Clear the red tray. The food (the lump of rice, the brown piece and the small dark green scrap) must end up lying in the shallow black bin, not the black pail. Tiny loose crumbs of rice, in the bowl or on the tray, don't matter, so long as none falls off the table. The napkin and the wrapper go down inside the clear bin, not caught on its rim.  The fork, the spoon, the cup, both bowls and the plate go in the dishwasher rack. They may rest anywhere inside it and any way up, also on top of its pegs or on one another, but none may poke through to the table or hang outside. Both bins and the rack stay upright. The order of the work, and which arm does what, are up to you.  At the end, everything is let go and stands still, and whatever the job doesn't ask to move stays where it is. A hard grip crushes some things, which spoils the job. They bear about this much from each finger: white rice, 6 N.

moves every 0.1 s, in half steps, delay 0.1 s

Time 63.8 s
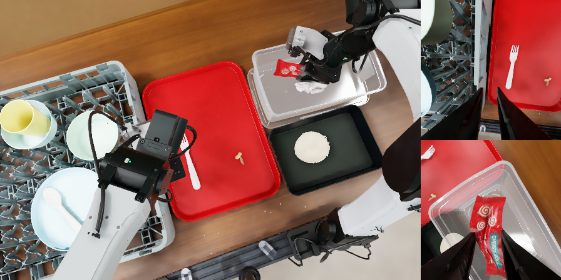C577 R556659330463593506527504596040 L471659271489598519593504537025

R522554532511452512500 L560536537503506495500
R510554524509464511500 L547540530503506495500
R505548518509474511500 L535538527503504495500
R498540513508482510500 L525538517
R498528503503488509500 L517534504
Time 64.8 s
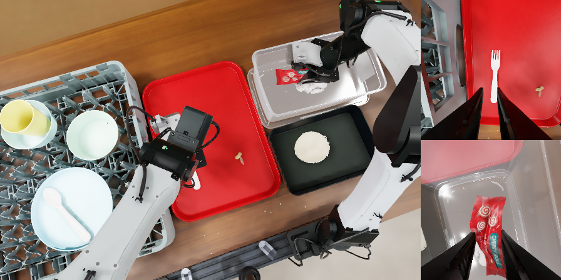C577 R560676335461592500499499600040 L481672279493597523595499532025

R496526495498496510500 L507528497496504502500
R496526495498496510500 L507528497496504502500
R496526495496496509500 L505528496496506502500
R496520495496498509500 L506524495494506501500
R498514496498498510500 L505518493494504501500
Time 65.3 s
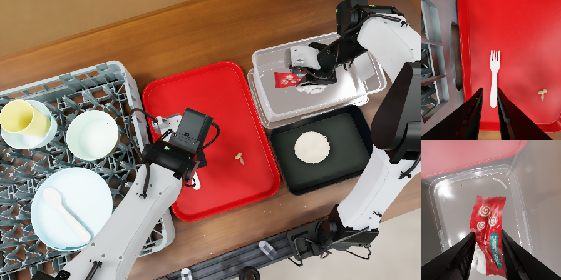C577 R560680335461592499498500600040 L481675279494597524595498532025

R498510496498498510500 L506514495496504502500
R498508496498498510500 L506512495496504502500
R498508496498500510500 L505514496496504502500
R497508498498500510500 L503512495
R498508496498500510500 L503514495496504502500
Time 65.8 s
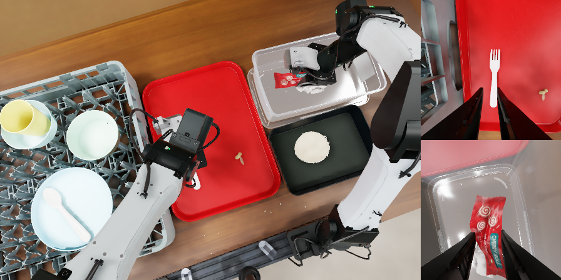C577 R560681335461592499497500600040 L481676279494597523595498532025

R497508498498500510500 L505512496496504502500
R498508496498500510500 L505512496496504502500
R498508496498500510500 L505512496496504502500
R498508496498500510500 L505512496496504502500
R497508498498500510500 L505512496496504502500
R497508498498500510500 L504510498
R497506498497500508500 L506504499
R497504498498500506500 L506500499
R497504498498500506500 L504500501
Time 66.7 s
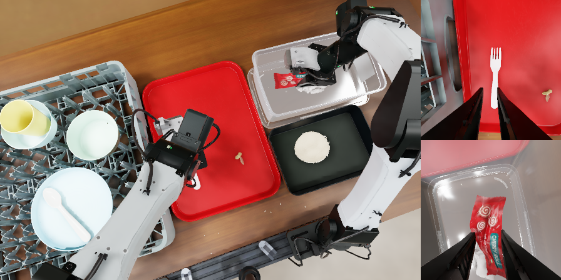C577 R560681335460592499497500600040 L481677279493597522595500531025

R497504498498500506500
R497504498498500506500
R497504498498500506500
R497504498498500506500
R497504498
R500504497
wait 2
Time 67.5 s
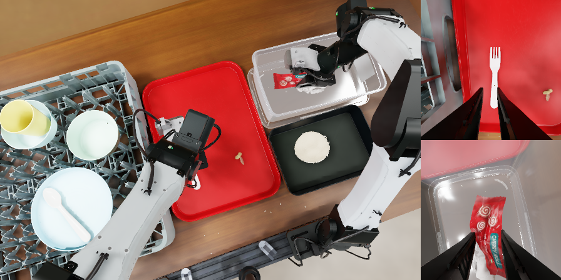C577 R559681335458591498497500600039 L482677279493597521595500530025

hold
R500504500499500502514 L504516508
R500506500499500502506 L506534512
R500506500500500500513 L506546512
R500502500500500500509 L505550506
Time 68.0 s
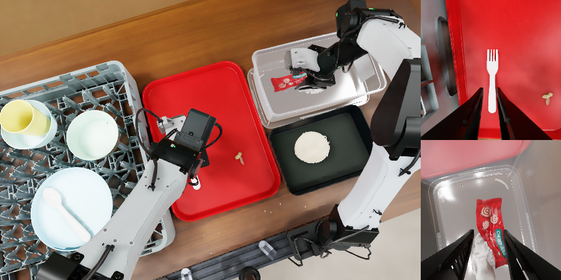C577 R559682334457590498497501600050 L483680281494597523595499530025

R502500501500500500508 L501542498
L497538493
R502496501 L497528491
R500492503 L496522492
R500488503503500500500 L495516489
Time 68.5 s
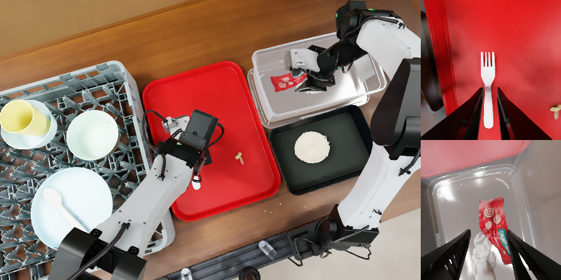C577 R559683334457590498497501600059 L484687282494597523595499530025

R499484504 L495512489
R499478504 L495510489497500500488
R499472504506500499500 L494510491497500500488
R501464506507500500500 L494510491497500500489
R501458506507500500500 L495510489497500500494
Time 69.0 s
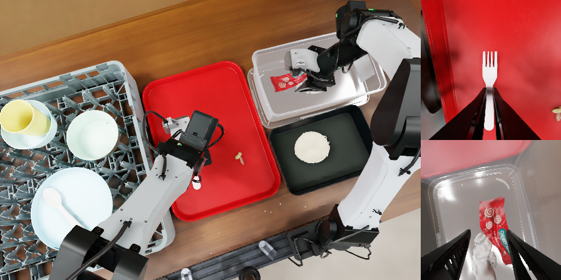C577 R559683334457590497497502600059 L484688282494597523595499530012

R500450507509500501500 L495510489497500500491
R502442511512500501500 L495510489497500500491
R501432516514500500500 L495510489496500502492
R502426518516500499500 L495510489
R501422523518500498500 L491482489497498500492
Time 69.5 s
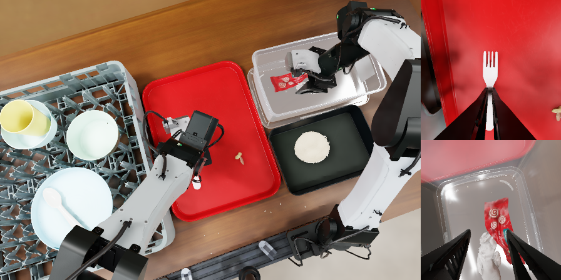C577 R559681332456590495497504600059 L484688282494597523596499529009

R502420526520500499500 L488454486497496500492
R502424526520500499500 L479428485499492502492
R501428523520500499500 L474406492504490498500
R502432521518500498500 L473386511513488495500
R502436521516500499500 L478400521516488494500
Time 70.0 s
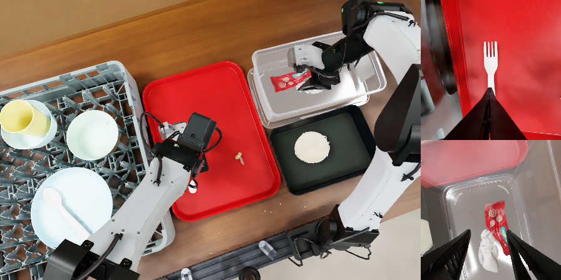C577 R559676333456590497497502600059 L481682276491598515595504530000

R500500500500500500500 L500500500500500500500
R500500500 L500500500500500500500
L495504494
L493490495
L495490497
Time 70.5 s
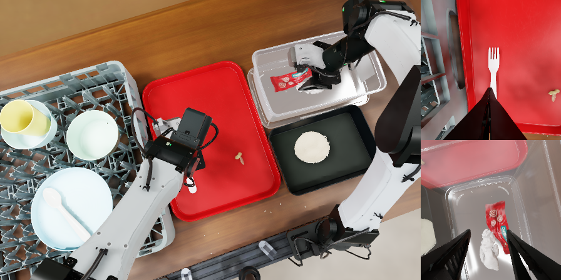C577 R559675332456590497497502600059 L480678277491598517595503531000

R500466500507500500500 L497496498503498500522
R500436503512500501500 L496500499503498500522
R499438504514500500500 L495500497500498500514
R501412513526500501500 L496508499503498500506
R500392517533500501500 L497516500506500499506
R501386516538500502500 L496522499
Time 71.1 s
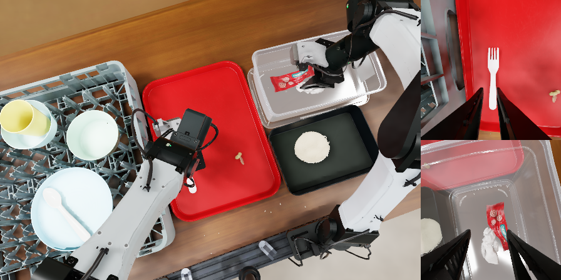C577 R559669332456590500497499600059 L480679278492598518595502531026

R501388516540500501500 L494530498503500500500
R501396513539500503500 L496538499506500499500
R500410510535500502500 L495540494
R497420508530500502500 L492534490
R497436505523500502500 L492524494
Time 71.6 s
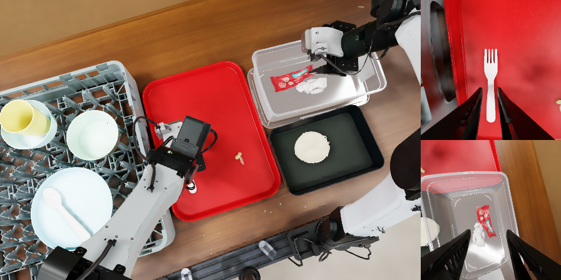C577 R560652335454587520498477597059 L480685278494597523595499531027

R499446502519500501500 L493516495
R498460499514500500500 L493510495499500502495
R500466500512500501500 L493508495499500502495
R500468500510500500500 L495506497499498502487
R500468500510500500500 L493506495499498502490
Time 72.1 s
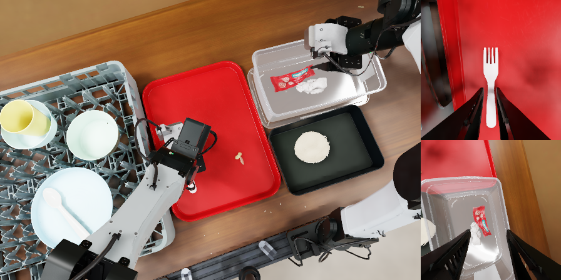C577 R559648336454585525498471596059 L480688278494597523595499530020

R500470500510500500500 L493504495499498502490
R500470500510500500500 L493504495499498502494
R500470500510500500500 L492504497499498502490
R500470500510500500500 L492504497499498502491
R500470500510500500500 L493504495499498502492
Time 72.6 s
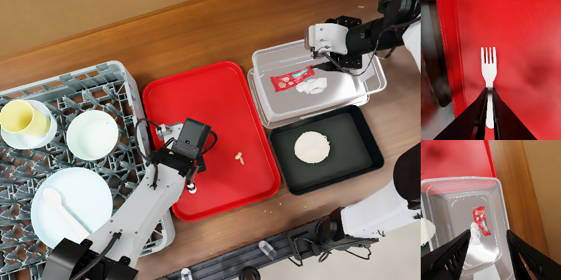C577 R559648336454585525497470596059 L480688278494597523595499530005

R498474499508500499500 L493508493
R498484499 L492476494
R500494500 L490446493497494500500
L493446500
L494420515511492495500
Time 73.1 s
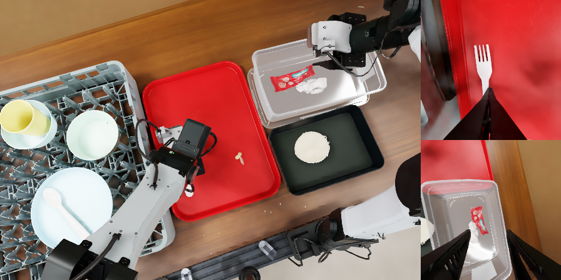C577 R559644336454584529497466594059 L479687275491598517595503530000

L490398518513490495500
L482380515513488495500
L484398523516488494500
L476404517516486494500
L465406505512484496500
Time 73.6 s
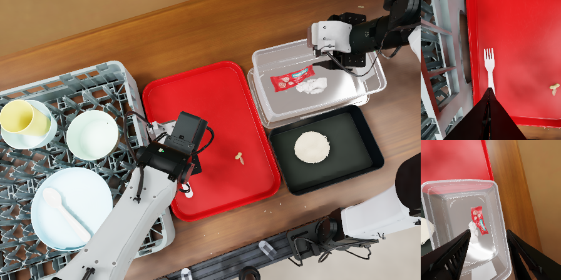C577 R559644336454584529497466594059 L477674274491598517595503531000

L456396501512484496500
L466406510515486496500
L463408508515486496500
L458408500512486496500
L450400495512486496500
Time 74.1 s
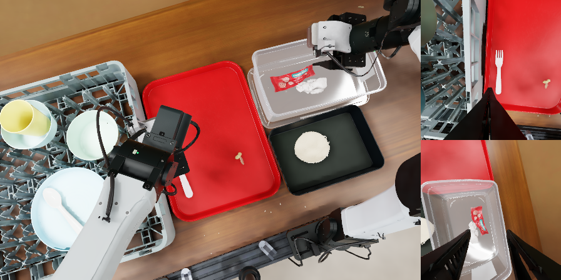C577 R559644336454584529497466594059 L471661272490598516593503537000

L462410503515488496500
L461412500514490498500
L455412491511490498500
L448404488511488498500
L457414495514490498500
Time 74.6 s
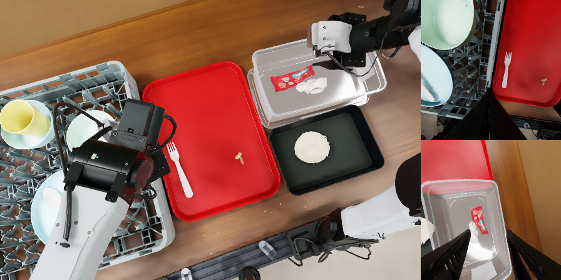C577 R559644336454584529497466594059 L463648269489598515590503544000

L451424490514490498500
L440432480511488498500
L443438480509488497500
L437446478511488498500
L429460472511488498500
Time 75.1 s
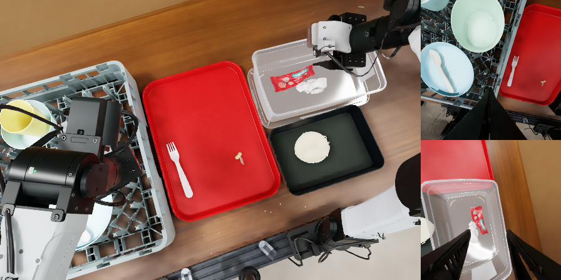C577 R560644336454584529497467594059 L452639266488598516586502551000

L420468464510486500500
L420488457507488500500
L426508453503488500500
L426520456501490498500
L431528459503490500500
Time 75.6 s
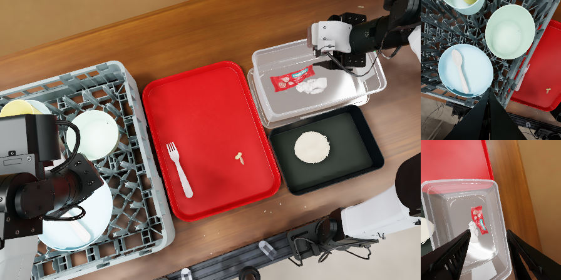C577 R560644336454584529497467594059 L436638260487598517580500560000

L434532461504490501500
L439534462504492501500
L454540468503492500500
L469542474
L482540480503496500500
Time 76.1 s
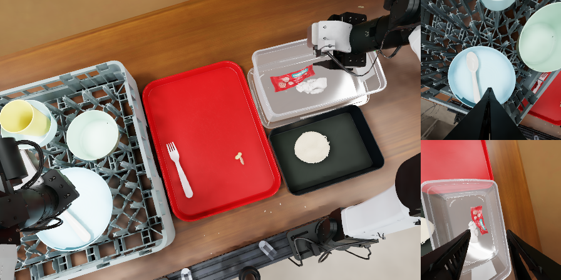C577 R560644336454584529497466594059 L423648254485598516575500566000

L489520485
L495514489
L496512492506496502500
L497514491504496501500
L497510491504496501500
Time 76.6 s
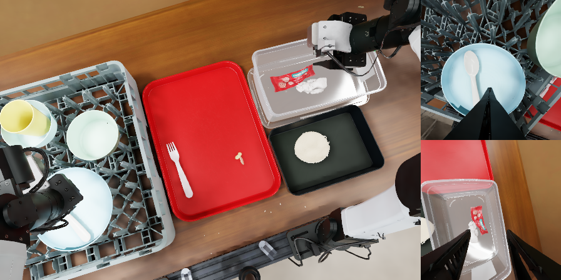C577 R560644336454584529497466594059 L422655253486598515575500567000

L496508492504496501500
L496508492504494501500
L496508492504494501500
L496508492504494501500
L496502492504494501500
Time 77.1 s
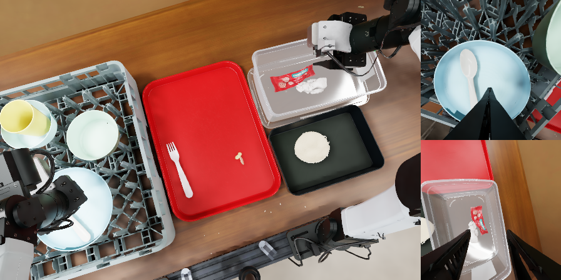C577 R560644336454584529497466594059 L422659252486598516575500567000

L496498492504494501500
L495494494504494501500
L495492494504494501500
L495492494504494501500
L495492494504494501500
L495492494504494501500
L495492494504494501500
L495492494504494501500
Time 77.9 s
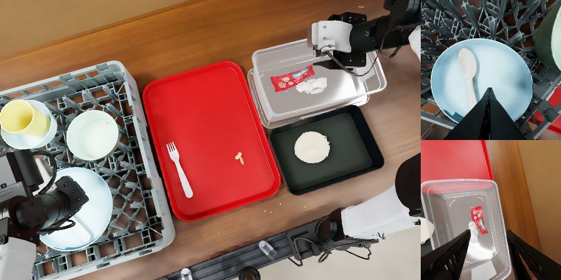C577 R560644336454584529497466594059 L422660252486598515574500567000

L496492495504496501500
L498494499
hold
hold
hold
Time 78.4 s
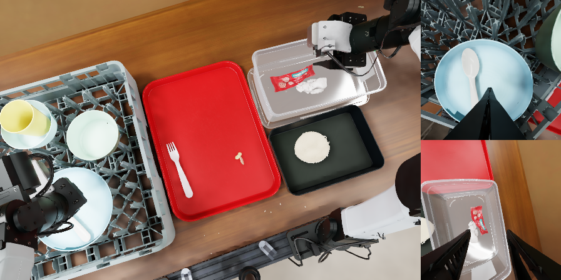C577 R560644336454584529497466594059 L422659252485597517574500568000

L523482506499500502514
L544464514498504503506
L568442525497508508500
L571422538502508514500
L569432541503506517506
L567452537503502517506
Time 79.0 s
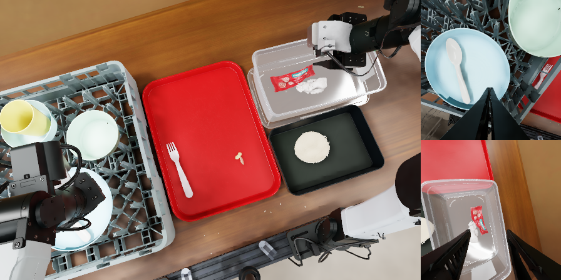C577 R560644336454584529497466594059 L434652254486598514579502561004

L564468535499500516500
L565486533497500515505
L567498537497502515500
L566502534497502515500
L568508532499502516505
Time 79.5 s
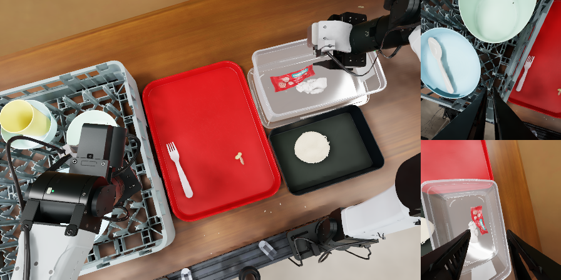C577 R560644336454584529497466594059 L451649260481597514583508555011

L568512532499502516505
L566516534500504514500
L568518535500504514506
L571518535500504514506
L572520536500504514500
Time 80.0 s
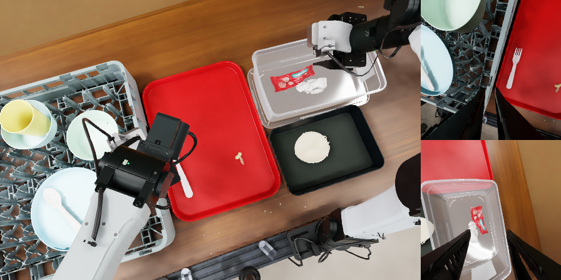C577 R560644336454584529497466594059 L467654264476597511585515550020

L568526535500506514505
L564534535500506514505
L559536534500508514500
L539544532501506513500
L519548528502506511500
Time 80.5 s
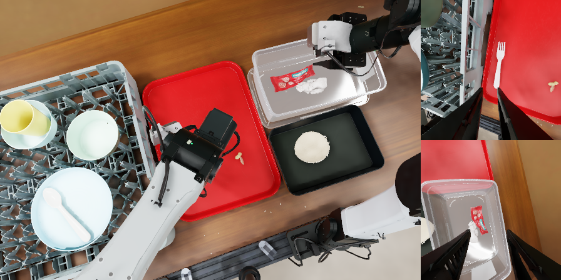C577 R560644336454584529497466594059 L481662269472596509587522544026

L507546525502506511500
L498532513501504513500
L489534505498506513500
L486534502496506512500
L486536500496506512500
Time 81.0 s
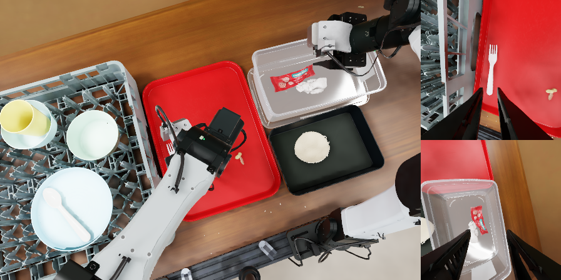C577 R560644336454584529497466594059 L483668273471595512587521544026

L486534500496506512500
L484532501495506511500
L483530503495506511500
L482530502495506511500
L480530501495506511500
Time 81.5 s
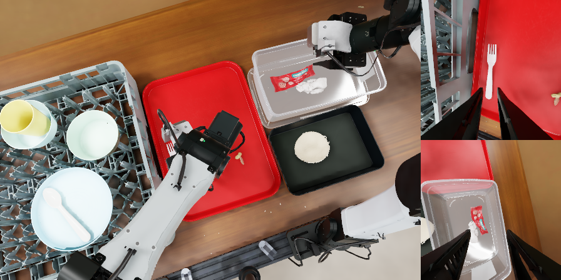C577 R560644336454584529497466594059 L482672273471595512587521544026

L483524500495506511500
L484518501495504511500
L487516501496504512500
L487514501496504512500
L487514501498504510500
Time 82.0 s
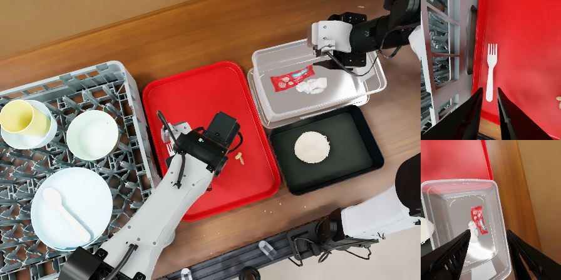C577 R560644336454584529497466594059 L482674273471595511588522543026

L487512501498504510500
L487512501496504509500
L487512501496504509500
L489512502496504509500
L489512502496504509500
L489512502496504509500
L490512500496504509500
L490512500496504509500
L492508501499504509500
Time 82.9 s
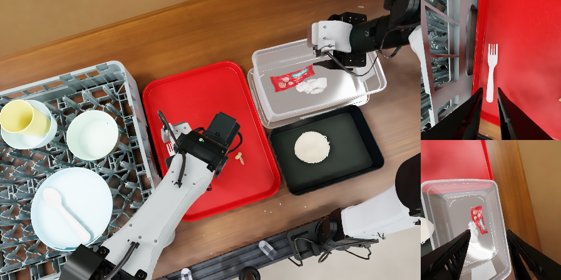C577 R560644336454584529497466594059 L481675273470595511588523542026

L492504501499502509500
L492504501497502508500
L493506503498502506500
L495504504498502506500
L495504504500502507500
L495504504501502506500
L495504504501502506500
L494504501498502506500
L494504501498502506500
L494504501498502506500
L493504503498502506500
L493504503498502506500
L495504504499502504500
L485524507503504500500
L476542510503506495500
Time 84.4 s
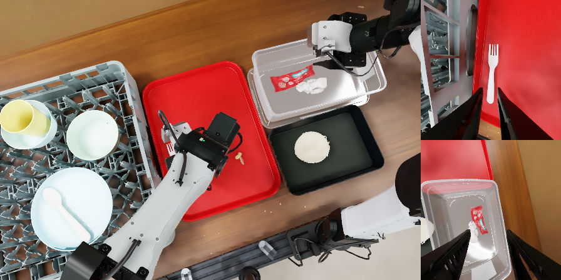C577 R560644336454584529497466594059 L481676273469594512588523542026

L474538502500506497500
L480532498498508496500
L489530502501510491500
L488530499501508491500
L491518496499508494500
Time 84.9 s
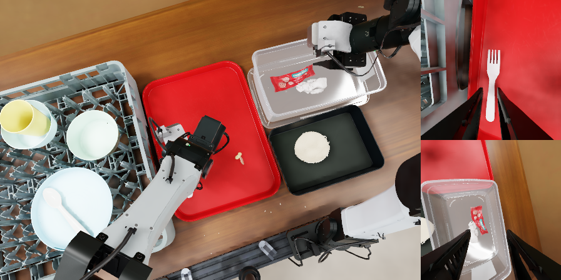C577 R560644336454584529497466594059 L476685275473595515589518542026

L496510499501506496500
L499508502501506496500
L497510500
L497512500
L498508499
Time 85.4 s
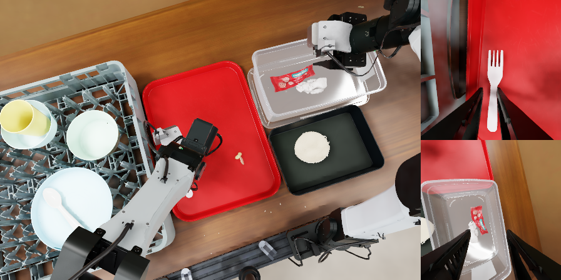C577 R560644336454584529497466594059 L475688275476596516590516540026

L500510497
L500516497
L500514497498502499495
L498512496497502500495
L497512493494502501488
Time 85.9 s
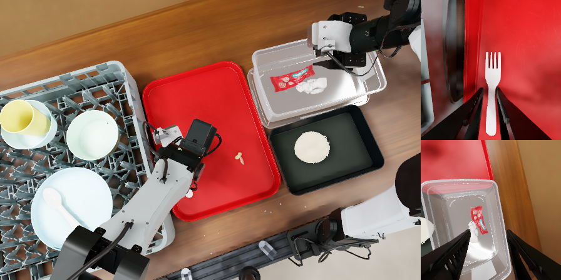C577 R560644336454584529497466594059 L475689276477596518590514540023

L496512492494502501490
L497512493494502501490
L497512493496502502494
L499512492496502502489
L499514492494502501489
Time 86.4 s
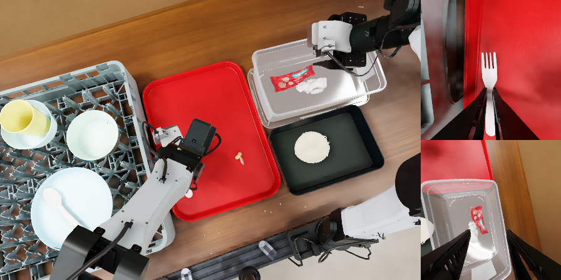C577 R560644336454584529497466594059 L475689276477596518590514540012

L499512492494502501489
L497512493
L497512493
L497512493
L499512492
L497512493
L499512492
L499512492
L499512492
L497512493
L499512492
L497512493
L497512493
L502482494
L505454493496500502490
L507408500499496502490
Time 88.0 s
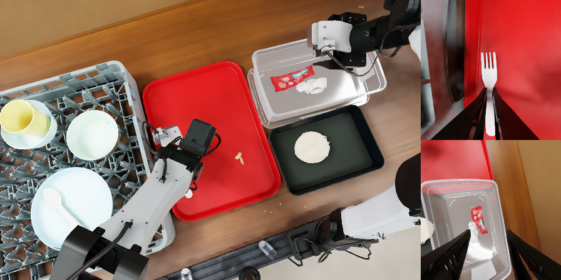C577 R560644336454584529497466594059 L474689274476596515590516539012

L513364519509494497490
L508332530520490492490
L494324525523488492490
L470336511520486492490
L452348503517486493490
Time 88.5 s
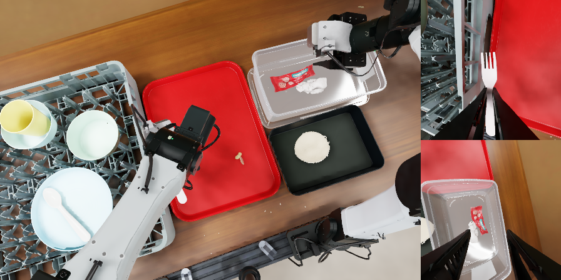C577 R560644336454584529497466594059 L472666272474596509589521541012

L436364494516486494490
L429374490515488496490
L428402484514490498490
L428424484514490498490
L430440481511492498490
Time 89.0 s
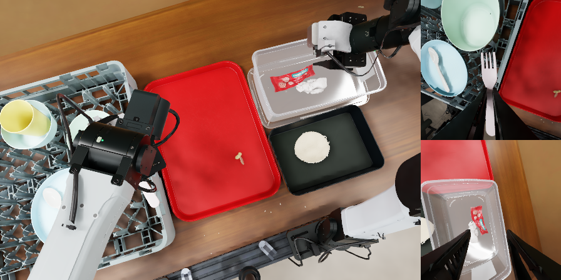C577 R560644336454584529497466594059 L457646268474596509583518553012

L427456476508494499490
L427468471508494499490
L426478466506494499490
L428490464504496501490
L427496469506496499490
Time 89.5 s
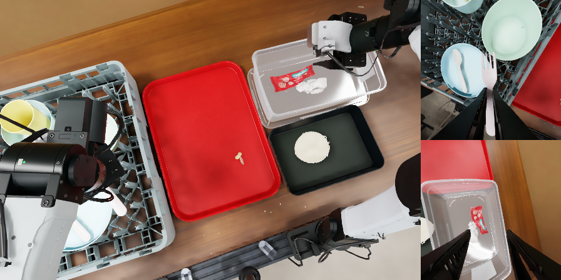C577 R560644336454584529497466594059 L440641263473596508577516561012

L427498469504496501490
L433510470504496501490
L441524473504498501490
L448528473503498500490
L467516482
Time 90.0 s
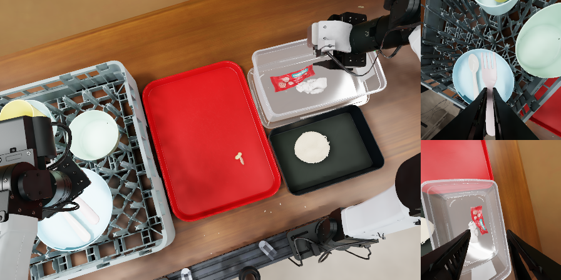C577 R560644336454584529497466594059 L424647257473596506572516568012

L487516491
L498518499506504502490
L500522497
L500516497
L500510497504500501490
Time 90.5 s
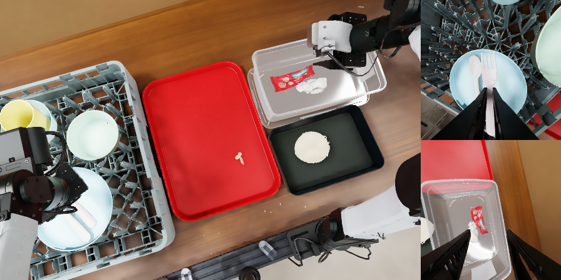C577 R560644336454584529497466594059 L421654255474596505572516568012

L498506499
L497504500506498502490
L497506500506498502490
L500506500
L498504499
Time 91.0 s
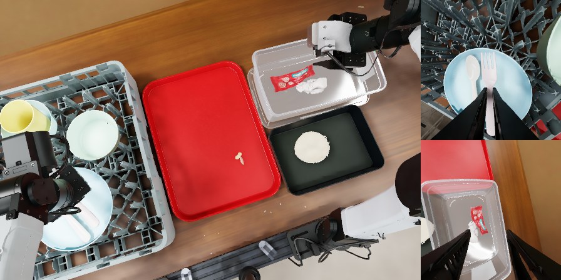C577 R560644336454584529497466594059 L420658255474596506572516568012

hold
L499494502
L500490503
L500490503
L500490503
L500490503
L500490503
L500490503
L499492502
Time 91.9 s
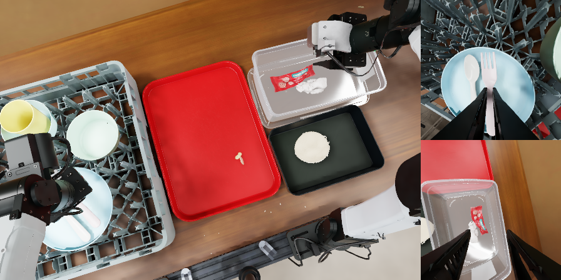C577 R560644336454584529497466594059 L420659255473596506571515568012

L499494502
hold
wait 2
L502512494500500497490
L504526491501498496490
L504532488
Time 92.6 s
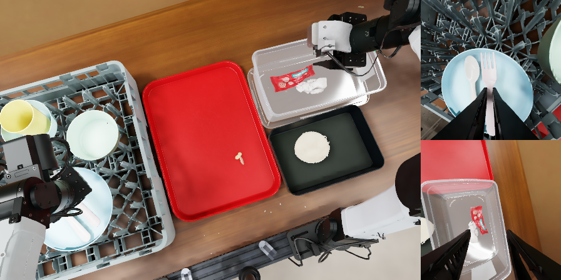C577 R560644336454584529497466594059 L420659255473596508571514569012

L505530489
L503518495
L502512497
L501506498500498497514
L501504498
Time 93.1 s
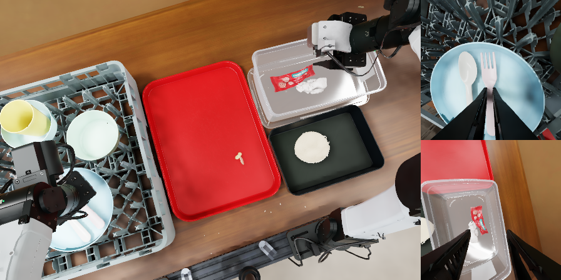C577 R560644336454584529497466594059 L421664253474596508571513569013

L501504498500500497510
L501504498
L501504498
hold
L501474498
L500444497
